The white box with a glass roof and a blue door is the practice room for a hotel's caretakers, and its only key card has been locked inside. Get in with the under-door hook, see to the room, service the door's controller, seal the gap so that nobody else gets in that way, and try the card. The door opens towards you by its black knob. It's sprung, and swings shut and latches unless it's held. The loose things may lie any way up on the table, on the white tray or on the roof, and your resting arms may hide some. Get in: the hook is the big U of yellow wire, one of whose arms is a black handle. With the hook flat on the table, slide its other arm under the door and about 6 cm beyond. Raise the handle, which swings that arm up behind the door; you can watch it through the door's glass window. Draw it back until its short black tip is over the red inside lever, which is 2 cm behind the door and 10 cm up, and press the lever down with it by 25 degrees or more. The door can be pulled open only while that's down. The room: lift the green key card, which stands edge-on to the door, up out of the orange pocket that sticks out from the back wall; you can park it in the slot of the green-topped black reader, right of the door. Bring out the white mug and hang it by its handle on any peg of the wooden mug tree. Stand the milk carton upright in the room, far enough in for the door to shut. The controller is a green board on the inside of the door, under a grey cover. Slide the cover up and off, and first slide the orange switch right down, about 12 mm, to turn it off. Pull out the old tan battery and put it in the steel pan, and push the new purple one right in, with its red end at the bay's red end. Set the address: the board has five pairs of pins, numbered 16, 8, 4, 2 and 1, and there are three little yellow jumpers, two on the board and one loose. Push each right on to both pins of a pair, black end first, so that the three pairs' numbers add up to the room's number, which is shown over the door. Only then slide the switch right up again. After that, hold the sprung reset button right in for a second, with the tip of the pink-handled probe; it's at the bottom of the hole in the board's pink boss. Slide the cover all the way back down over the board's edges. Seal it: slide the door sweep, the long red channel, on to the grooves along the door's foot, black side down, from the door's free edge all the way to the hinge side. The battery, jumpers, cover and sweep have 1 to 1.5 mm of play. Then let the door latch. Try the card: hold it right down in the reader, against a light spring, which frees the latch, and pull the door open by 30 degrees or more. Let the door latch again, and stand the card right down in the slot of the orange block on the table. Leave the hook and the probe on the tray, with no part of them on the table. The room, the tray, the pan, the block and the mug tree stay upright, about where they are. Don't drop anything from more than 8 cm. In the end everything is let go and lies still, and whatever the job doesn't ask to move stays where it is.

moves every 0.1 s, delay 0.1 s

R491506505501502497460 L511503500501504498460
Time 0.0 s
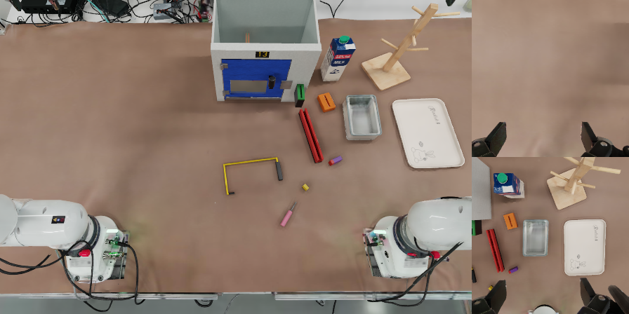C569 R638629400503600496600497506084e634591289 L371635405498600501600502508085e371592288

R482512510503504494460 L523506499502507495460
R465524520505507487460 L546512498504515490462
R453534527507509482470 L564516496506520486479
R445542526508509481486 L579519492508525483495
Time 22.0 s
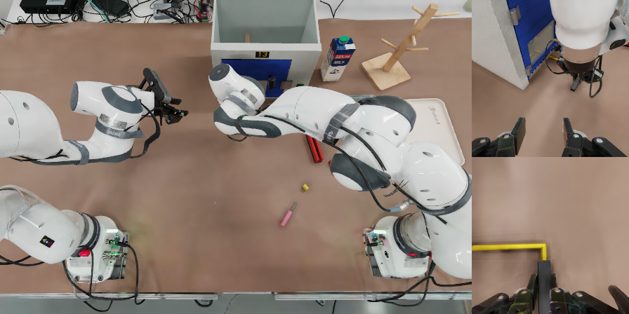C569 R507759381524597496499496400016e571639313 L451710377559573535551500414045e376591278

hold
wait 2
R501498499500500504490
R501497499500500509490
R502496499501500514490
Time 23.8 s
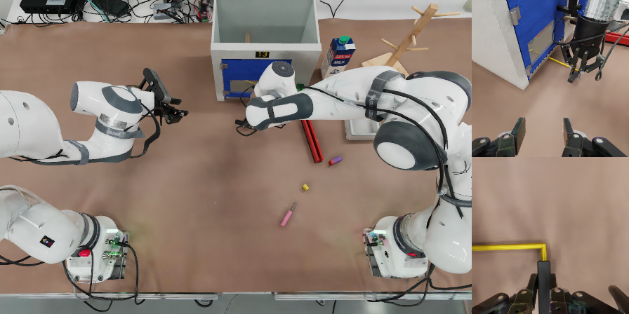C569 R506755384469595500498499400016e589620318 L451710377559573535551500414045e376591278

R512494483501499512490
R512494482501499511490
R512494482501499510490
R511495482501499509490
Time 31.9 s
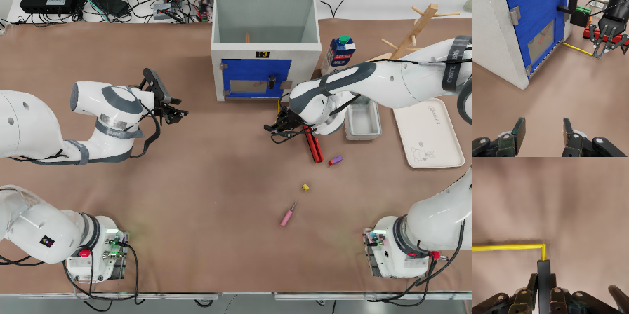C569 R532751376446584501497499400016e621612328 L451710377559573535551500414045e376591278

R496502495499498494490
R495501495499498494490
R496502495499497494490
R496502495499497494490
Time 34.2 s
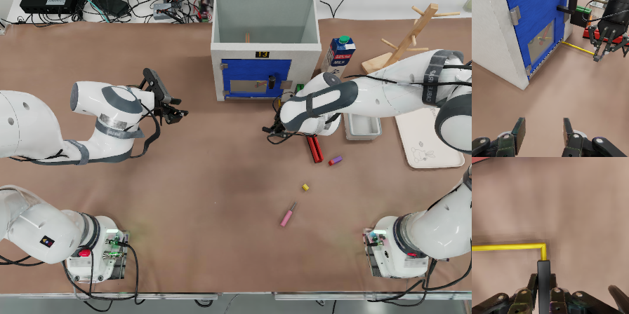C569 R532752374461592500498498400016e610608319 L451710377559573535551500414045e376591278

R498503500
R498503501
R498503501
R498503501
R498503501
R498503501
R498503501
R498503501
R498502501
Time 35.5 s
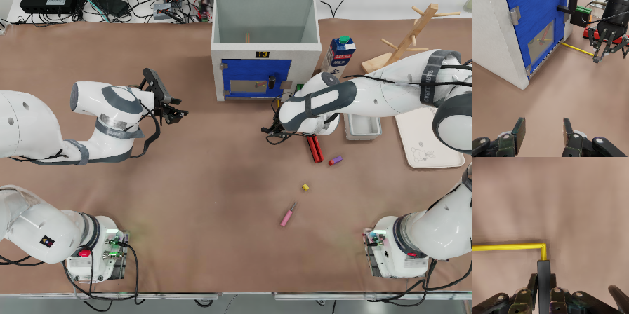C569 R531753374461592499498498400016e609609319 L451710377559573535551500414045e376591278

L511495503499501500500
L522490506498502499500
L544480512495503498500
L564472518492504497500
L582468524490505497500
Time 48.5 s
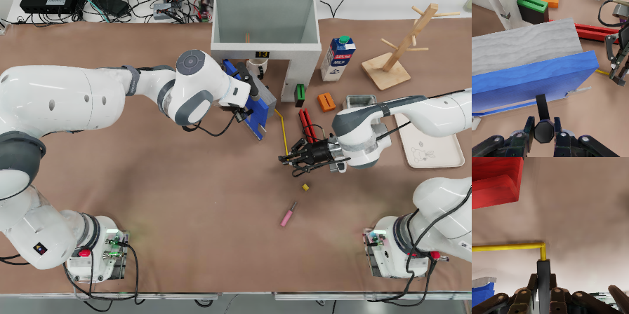C569 R542750343420559498503500400016e683663341 L502710372535592516540501408023e396598298

R498497509499503502490 L477500488
R498496509499503502490 L478500489
R498496509499503502490 L482500490
R498497509499503502490 L487499492
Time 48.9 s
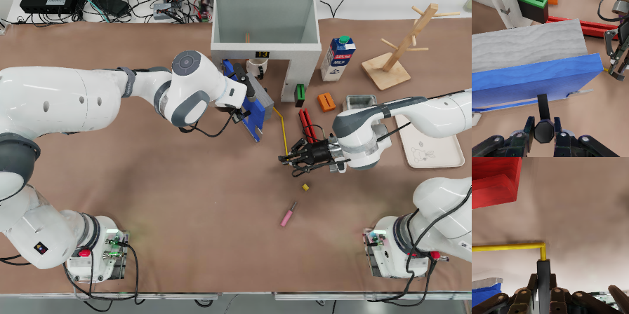C569 R542750343420559498502500400016e683663341 L499710371535592516539501408023e395597297

R498497509499503502490 L493499494
R498497509499503502490 L496499495
R498496509499503502490 L498499496
R498496509499503502490 L499499496
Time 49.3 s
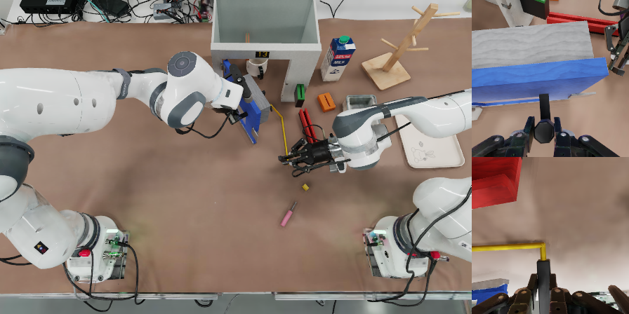C569 R541750343419559498502500400016e683663341 L497710370534593516540501408023e393596296

R499497508499503502490 L499499496
R499497508499503502490 L499499496
R499497508499503502490 L499499497
R499497508499503502490 L500499497
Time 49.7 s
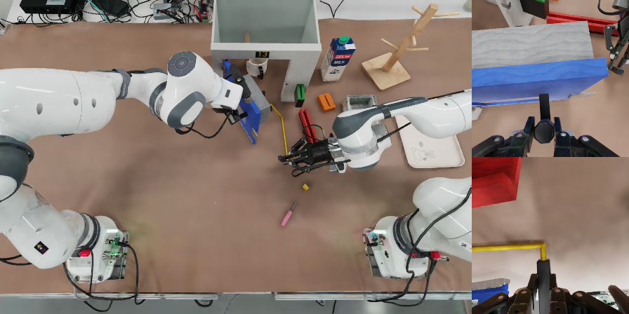C569 R541749343419559498502500400016e683663341 L497710370534593516539501408023e393596296

R499497508499503502490 L500499497
R499497508499503502490 L501499497
R499497507 L501499497
R499497505 L501499497
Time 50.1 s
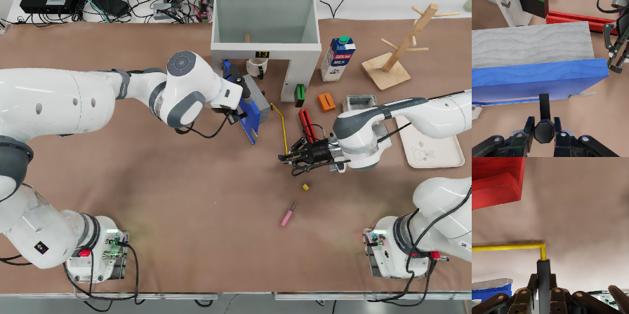C569 R541749344419559499501500400016e683663340 L496710370534593515539501408023e393596296

R499497503 L501499497
R498497501 L501499497
R497498500 L501499497
R497498499 L501499498
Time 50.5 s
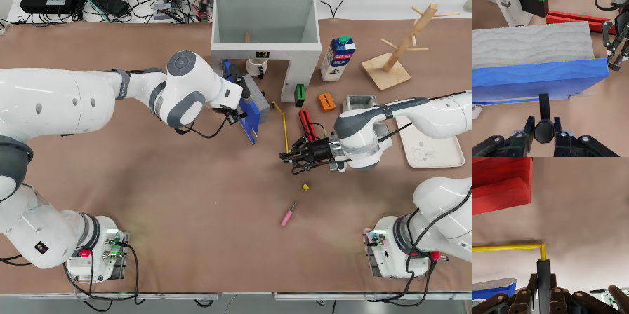C569 R542749345419558500499499400016e684663340 L496710370534593515539500408023e393596295

R497498499 L502499498
R497498499 L502499498
R497498499 L502499498
R497498499 L502499498
R497498499 L502499498
R497498499 L502499498
R502490502504496500490 L492499496499502500490
R506482506508493499490 L482499494499504500490
R514472512513489497490 L466499493500506500490
R522466517518486495490 L452499493500507500490
R530464517520484492490 L440499496500508501490
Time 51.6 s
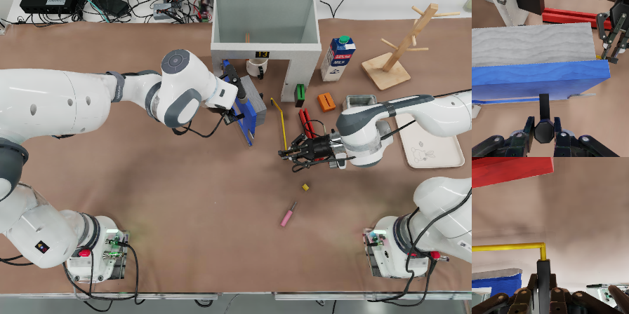C569 R541744347417555500503504400016e684657338 L493710369535593512535499406023e391595294

R535465514521483490490 L433499500501509501490
R539465513523481488490 L431499506501509501490
R541464514525480487490 L430499512501509502490
R542467517527479487490 L432499519501510502490
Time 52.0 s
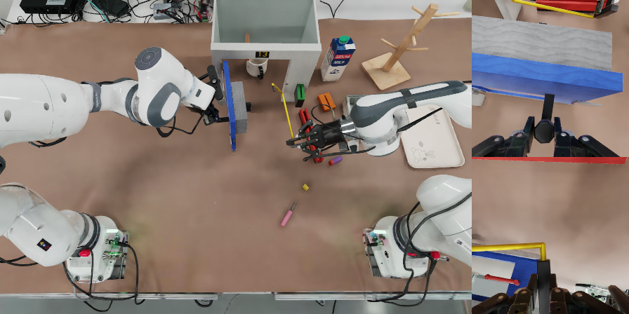C569 R547730353417556498518522404016e684631325 L478710369537592509525499403023e385593289

R542470520527479487490 L435499524501510502490
R542475523528478488490 L440499528501509501490
R541475526528478490490 L445498531501508501490
R543476533530475491490 L451498532501506501490
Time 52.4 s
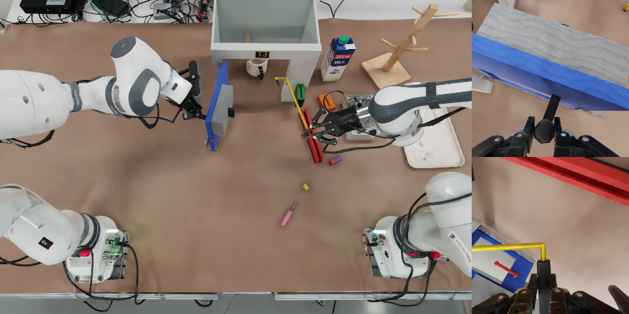C569 R559720357424565496539541417016e680610303 L464710373538592504513499401023e381592287

R546475539532472493490e492481457 L456498532501505501490
R552481546535469494490 L464498529501504501490
R556487553536466494490 L470498528501503501490
R561493556537464493490 L476498523
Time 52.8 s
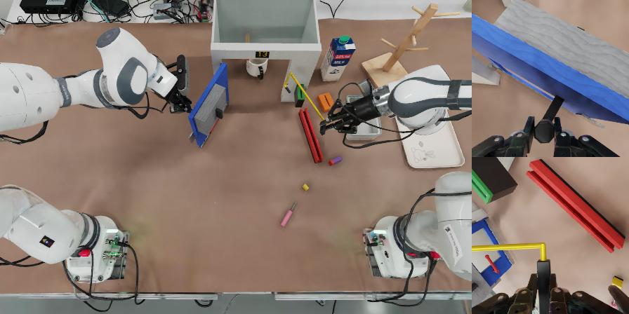C569 R574717364430571495562557446016e679605290 L455710379538592502507499400023e379592288

R565497557537463493490 L481498519
R569495557536461492490 L483498517
R573493557535460492490 L484498516
R577486556534459492490 L484498516
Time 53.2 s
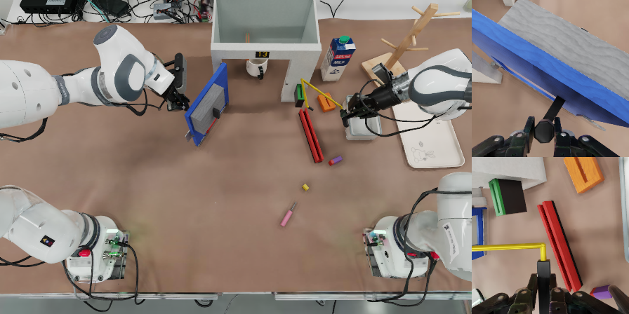C569 R594719374438578495578562492016e682606287 L454710380538592502506499400023e379592288

R579480555533459492490 L484498516
R577477551530460493490 L484498516
R574475548528461494490 L484498516
R570481544526462495490 L484498516
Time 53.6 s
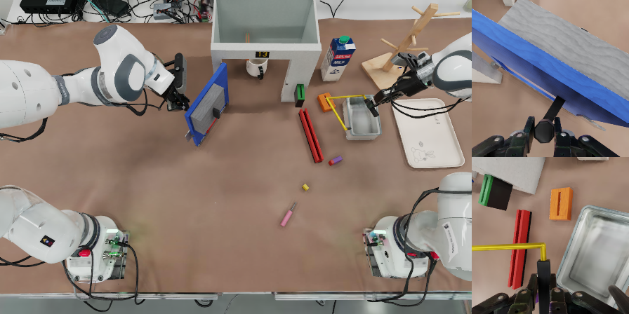C569 R620719385450586495578548540016e685607286 L454710380538592502506499400023e379592288

R568486541524462496490 L484498516
R567497538522462497490 L484498516
R567505537521462497490 L484498516
R566516535519461497490 L484498516
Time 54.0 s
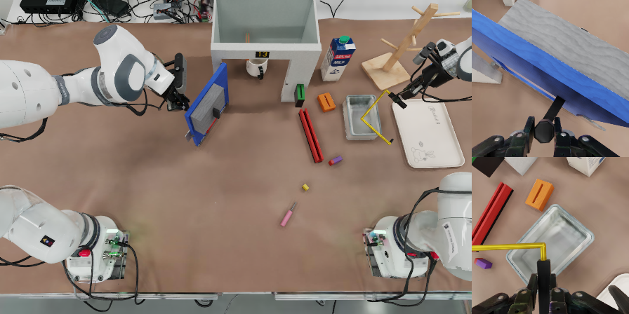C569 R644720392461592495561530573016e689611285 L454710380538592502506499400023e379592288

R565524534518461497490 L484498516
R562531533516462496490 L484498516
R561535532515463496490 L484498516
R555535531514466497490 L484498516
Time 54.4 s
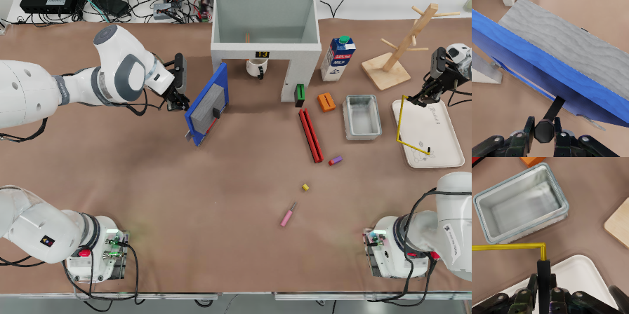C569 R667731395471595495532514594016e696618288 L454710380538592502506499400023e379592288

R551533530513469497490 L484498516
R538529528511475499490 L484498516
R527526527510480500490 L484498516
R514521526508486501490 L484498516
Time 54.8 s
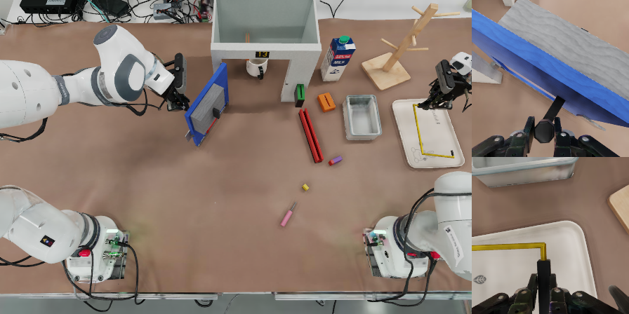C569 R684743397477597496506506600016e701626291 L454710380538592502506499400023e379592288

R505518526507490501490 L484498516
R500513525506493502490 L484498516
R497509525506494502490 L484498516
R497503524506495502490 L484498516
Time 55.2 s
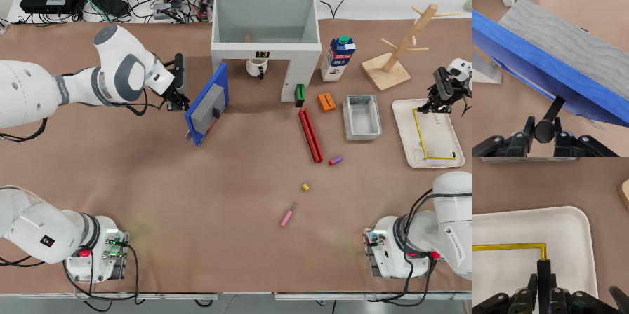C569 R687751398478597496499504600016e704631292 L454710380538592502506499400023e379592288

R498498523506496502490 L484498516
R498495522506496502490 L484498516
R498494522506496502490 L484498516
R498494521506496502490 L484498516
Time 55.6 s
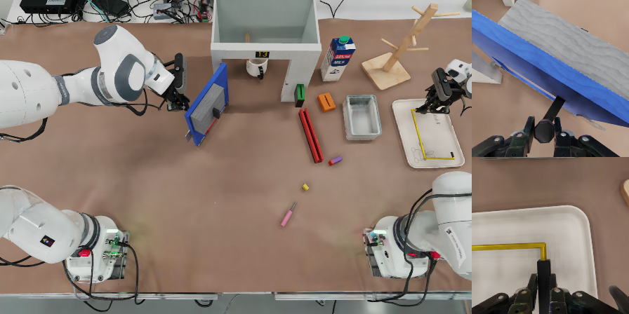C569 R687752398478597496498504600016e705633294 L454710380538592502506499400023e379592288

R498495521505496502490 L484498516
R498495521505496502490 L484498516
R498495521505497502490 L484498516
R498495521505497502490 L484498516
R497495520505496502490 L484498516
R497495520505496502490 L484498516
R497495520505496502490 L484498516
R497495520505496502490 L484498516
R497495520505496502490 L484498516
R497495518504497502490 L484498516
R497497513503499502490 L484498516
R497498508 L484498516
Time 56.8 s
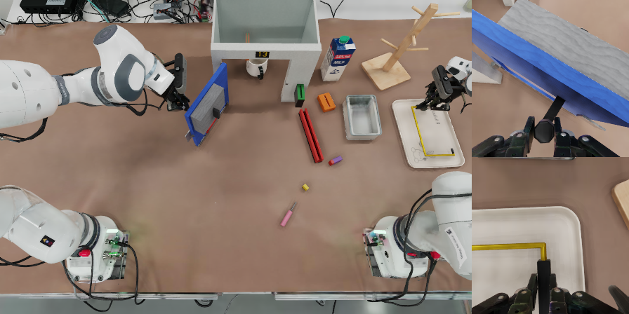C569 R687751402478598499495500600016e705633294 L454710380538592502506499400023e379592288

R498499504 L484498516
R498499502 L484498516
R498499501 L484498516
R499499501 L484498516
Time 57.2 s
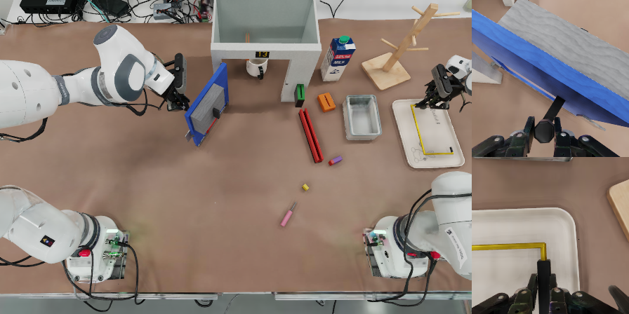C569 R687751403477597499495499600016e705634295 L454710380538592502506499400023e379592288

R499499501 L484498516
R499499501 L484498516
R499499501 L484498516
R499499501 L484498516
L484498516
L484498516
R498499500 L484498516
R500500500500500500490 L500500500500500500490
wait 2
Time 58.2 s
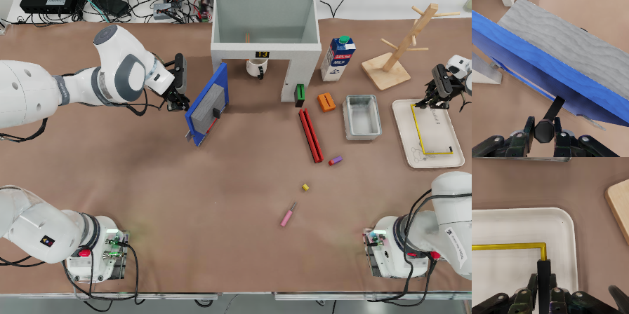C569 R687751404477597500495499600016e705634295 L454710379539592501505499400023e379592288

L495500503
L492500506
L491500507
L490500507
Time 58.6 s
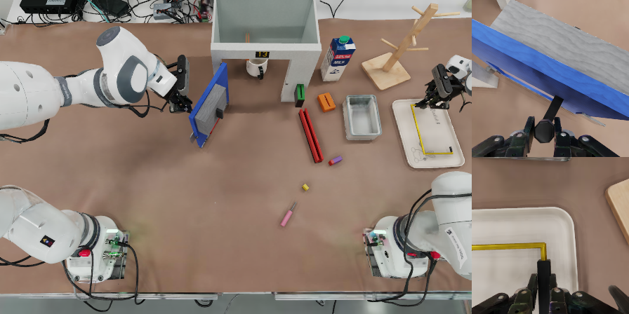C569 R687751404477597500495499600016e705634295 L456710378539592501504499400023e379592288

L490500507
L490500507
L490500507
L490500507
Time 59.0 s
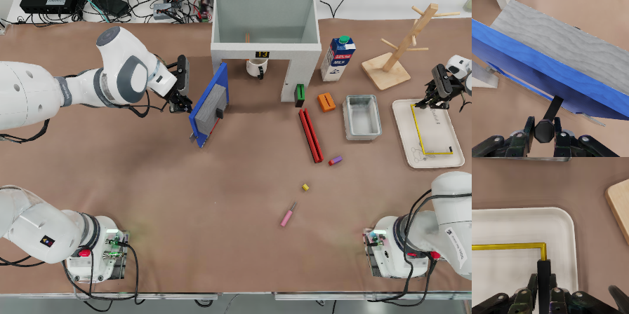C569 R687751404477597500495499600016e705634295 L456710378539592501504499400023e379592288

L490500507
L490500507
L490500507
L490500507
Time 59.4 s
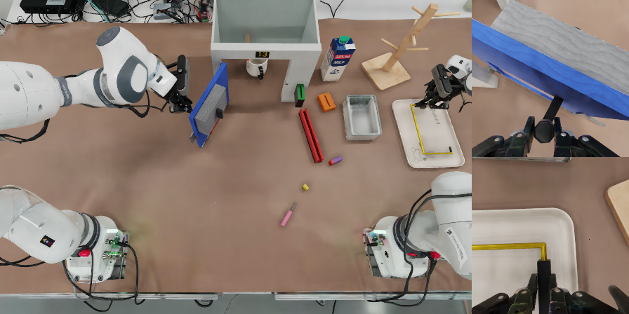C569 R687751404477597500495499600016e705634295 L456710378539592501504499400023e379592288

L493500505e499500501
L498500502500500500490e500500500
L500500500e500500500
L498500502e500500500
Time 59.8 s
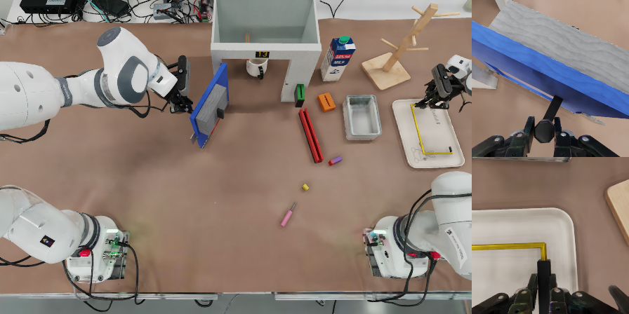C569 R687751404477597500495499600016e705634295 L458710377540592500504499400023e380592288

L494500504
L491500507
L490500508
L489500508
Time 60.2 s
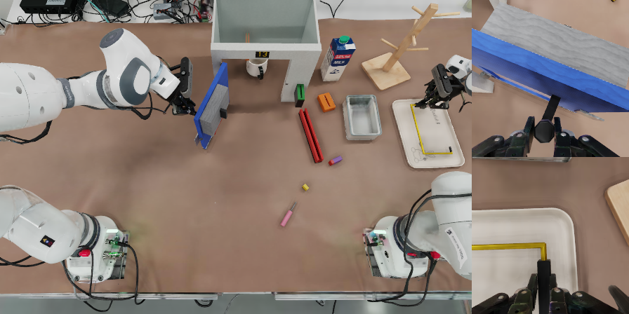C569 R687751404477597500495499600016e705634295 L459710376540592500503498400023e380592288

L489500508
L489500509
L489500509
L489500509
L489500508
L489500508
L489500508
L489500508
L489500508
L485500513
L480500517501498502490
